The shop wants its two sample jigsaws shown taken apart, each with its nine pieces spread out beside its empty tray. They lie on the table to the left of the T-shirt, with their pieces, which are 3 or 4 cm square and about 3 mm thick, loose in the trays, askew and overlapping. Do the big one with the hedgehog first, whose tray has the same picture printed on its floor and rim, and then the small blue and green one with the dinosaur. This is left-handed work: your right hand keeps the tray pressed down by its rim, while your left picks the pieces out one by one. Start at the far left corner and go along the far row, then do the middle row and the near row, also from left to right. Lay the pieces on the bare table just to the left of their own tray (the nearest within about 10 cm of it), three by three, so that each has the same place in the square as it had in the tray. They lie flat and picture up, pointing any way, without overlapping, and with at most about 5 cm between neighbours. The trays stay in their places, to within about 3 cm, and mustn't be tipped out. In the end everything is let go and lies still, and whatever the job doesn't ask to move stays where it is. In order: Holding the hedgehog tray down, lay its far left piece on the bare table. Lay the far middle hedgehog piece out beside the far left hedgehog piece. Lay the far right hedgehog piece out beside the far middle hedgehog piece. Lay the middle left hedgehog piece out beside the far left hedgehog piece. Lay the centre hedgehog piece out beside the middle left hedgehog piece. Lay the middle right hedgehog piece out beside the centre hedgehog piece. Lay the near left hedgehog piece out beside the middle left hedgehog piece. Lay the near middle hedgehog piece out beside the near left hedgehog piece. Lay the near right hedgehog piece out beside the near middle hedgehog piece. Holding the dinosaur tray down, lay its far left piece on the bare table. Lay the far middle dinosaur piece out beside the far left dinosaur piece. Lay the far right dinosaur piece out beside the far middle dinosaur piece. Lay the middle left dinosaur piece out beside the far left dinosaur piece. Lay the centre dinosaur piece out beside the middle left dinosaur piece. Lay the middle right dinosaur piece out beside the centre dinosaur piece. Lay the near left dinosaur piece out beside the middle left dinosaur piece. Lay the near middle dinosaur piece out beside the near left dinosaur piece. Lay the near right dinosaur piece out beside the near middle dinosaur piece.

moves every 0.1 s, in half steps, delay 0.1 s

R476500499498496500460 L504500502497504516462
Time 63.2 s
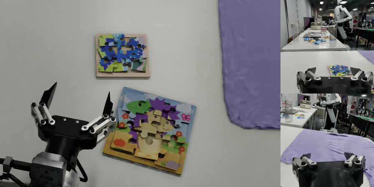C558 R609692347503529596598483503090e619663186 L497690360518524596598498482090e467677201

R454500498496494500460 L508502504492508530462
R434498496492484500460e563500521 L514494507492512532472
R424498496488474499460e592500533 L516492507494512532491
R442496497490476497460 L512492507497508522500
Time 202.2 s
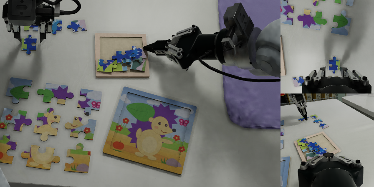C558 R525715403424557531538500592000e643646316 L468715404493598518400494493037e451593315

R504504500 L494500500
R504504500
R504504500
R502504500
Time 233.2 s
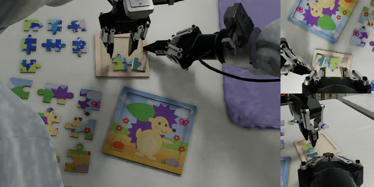C558 R525715403424557531538500592000e643646316 L513712396499600500403499478036e471596325

R502504500
R502504500
R504504500
R504504500
R504504500
R504504500
R502504500 L500508498500498500500
R502504500 L500516496500496500500
R504504500 L498518496
R504504500 L498514498
R504504500 L496510500e490518499
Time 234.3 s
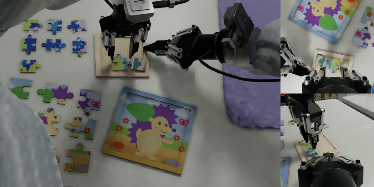C558 R525715403424557531538500592000e643646316 L514714396499600500403499476036e471598325

R502504500 L496508500e488520497
R502504500 L502504500500498498494
R504504500 L502502500500500500494
R504504500 L500502500500500500488
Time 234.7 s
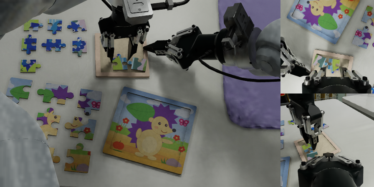C558 R525715403424557531538500592000e643646316 L514715396499600500403499476033e469600325

R504504500 L498500500500500500488
R504504500 L498500498500500500488
R504504500 L498500498500500500494
R502504500 L500494500500500500494
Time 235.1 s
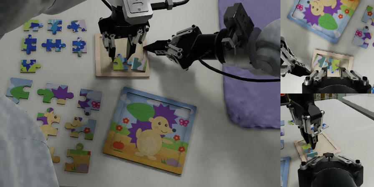C558 R525715403424557531538500592000e643646316 L513715396500600500403500476029e469600325

R502504500 L500490500500500500494e490508497
R504504500 L500480500500500500504e488504495
R504504500 L504476500
R504504500 L504482500
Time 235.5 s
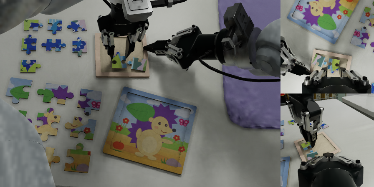C558 R525715403424557531538500592000e643646316 L513713396499600500403499476029e468601324

R504504500 L502488504
R502504500 L502494502
R502504500 L502496500
R504504500 L502496502
R504504500 L502496502
R504504500 L500496502
R504504500
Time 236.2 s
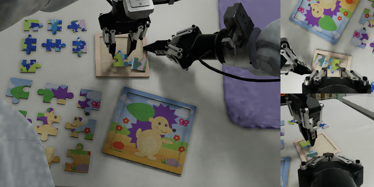C558 R525715403424557531538500592000e643646316 L513711396499600500403499476029e467600324

R502504500
R504504500
R504504500
R502504500 L474494497502502500500
R504504500 L446488495506502502500
R504504500 L426490494506500502500
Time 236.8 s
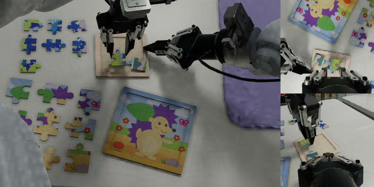C558 R525715403424557531538500592000e643646316 L510710396499600501403500476029e465599323

R502504500 L426498490506502502500
R504504500 L431502488506502502500
R504504500 L431506488506502502500
R504504500 L438508491
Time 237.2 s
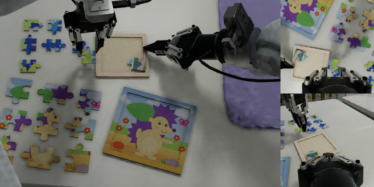C558 R525715403424557531538500592000e643646316 L496709395498600506403500477029e454596317

R502504500 L445508489504502502500
R502504500 L458506494
R504504500 L468510492
R504504500 L474514495
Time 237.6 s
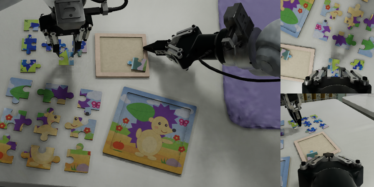C558 R525715403424557531538500592000e643646316 L486710394497600509402499478029e448596313

R504504500 L476516495502500502500
R504504500 L480516493
R504504500 L484514491
R502504500 L488516493
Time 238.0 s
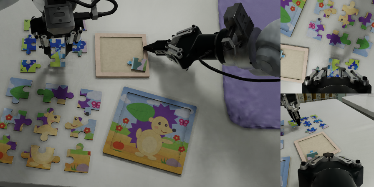C558 R525715403424557531538500592000e643646316 L482712394497599511402499478029e446597312

R502504500 L490518495e506496504
R504504500 L490520495e510494507
R504504500 L490512499
R504504500 L494504502500500500514
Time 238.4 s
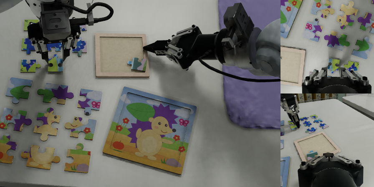C558 R525715403424557531538500592000e643646316 L481715393497599510402499479029e446596312

R504504500 L496502500500502500508
R502504500 L496502500500502500505
R502504500 L496502498e506492502
R504504500 L496502498e506492504
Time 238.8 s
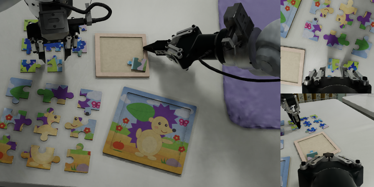C558 R525715403424557531538500592000e643646316 L481715393498599510402500479037e446596312

R504504500
R502504500
R504504500
R504504500
R504504500
R502504500
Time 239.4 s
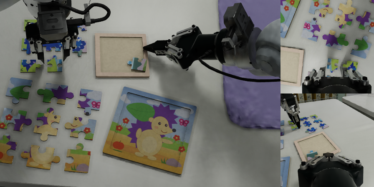C558 R525715403424557531538500592000e643646316 L481715393497599510402500479037e447595312

R502504500
R504504500
R504504500 L504490500
R504504500 L508480500
R504504500 L528470502502506500500
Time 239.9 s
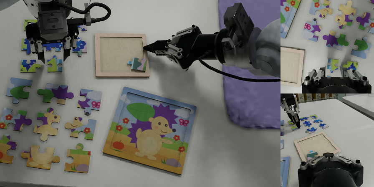C558 R525715403424557531538500592000e643646316 L481714393497599510402500479037e447595312

R502504500 L546468500504512498500
R502504500 L568476500504516496500
R504504500 L574486498504518496500
R504504500 L572492498504518498500
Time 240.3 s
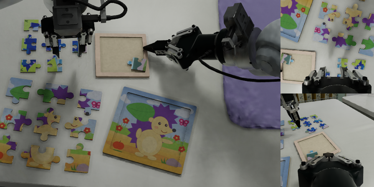C558 R525715403424557531538500592000e643646316 L490709393499599512401501487037e448592313

R504504500 L572494498506518498500e525486513
R504504500 L574496500506518496500e527486515
R502504500 L566500496504518498500
R502504500 L560504497504516498500
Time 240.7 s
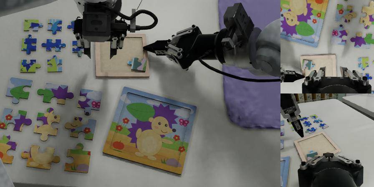C558 R525715403424557531538500592000e643646316 L505708392503599516400503500037e453590316

R504504500 L558504497504514498500
R504504500 L552506497504512498500
R504504500 L542504496504510498500
R504504500 L530504498502508498500e520490507
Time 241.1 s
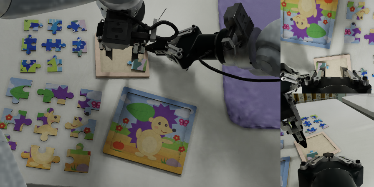C558 R525715403424557531538500592000e643646316 L516709392505598519401503510037e457590318

R502504500 L524506497e522488509
R502504500 L514506501
R504504500 L512506503502502500500
R504504500 L514506503
